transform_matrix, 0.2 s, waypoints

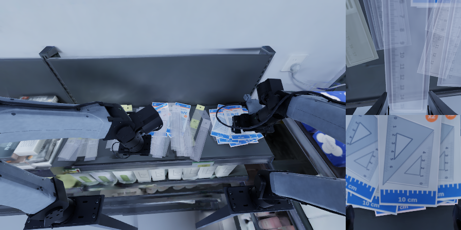R 237 -329 82, 32 0 -95, -1 -100 0, 94. L 177 89 55, 22 -5 -97, -9 -100 3, 38. Camera -89 -1 573, 64 -6 -77, -6 -100 3
right matrix: 0.948 -0.007 0.318 0.237 -0.006 -1.000 -0.003 -0.329 0.318 0.001 -0.948 0.082; gripper: 0.094
left matrix: 0.972 -0.086 0.221 0.177 -0.077 -0.996 -0.049 0.089 0.224 0.031 -0.974 0.055; gripper: 0.038

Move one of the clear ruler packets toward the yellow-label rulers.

right matrix: 0.948 -0.007 0.319 0.237 -0.006 -1.000 -0.003 -0.329 0.319 0.001 -0.948 0.082
left matrix: 0.984 0.063 0.168 0.198 0.062 -0.998 0.014 0.099 0.169 -0.004 -0.986 0.036; gripper: 0.027
